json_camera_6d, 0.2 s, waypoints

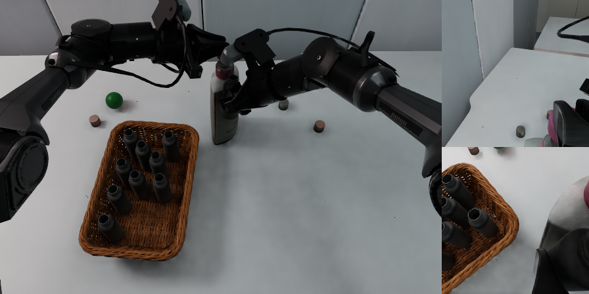R 22 -92 676, -58 10 81, 68 -48 55, 30. L 0 -182 634, 91 -12 40, 34 77 -53, 9. Camera 696, -1 -55 -84
{"right": {"position": [0.022, -0.092, 0.676], "rotation": [-0.445, -0.869, -0.215, 0.680, -0.484, 0.551], "gripper": 0.030}, "left": {"position": [0.000, -0.182, 0.634], "rotation": [0.246, -0.621, -0.744, 0.342, 0.774, -0.533], "gripper": 0.009}}

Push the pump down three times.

{"right": {"position": [0.021, -0.093, 0.676], "rotation": [-0.439, -0.871, -0.218, 0.686, -0.482, 0.545], "gripper": 0.018}, "left": {"position": [-0.001, -0.158, 0.670], "rotation": [0.289, -0.645, -0.707, 0.347, 0.759, -0.551], "gripper": 0.009}}
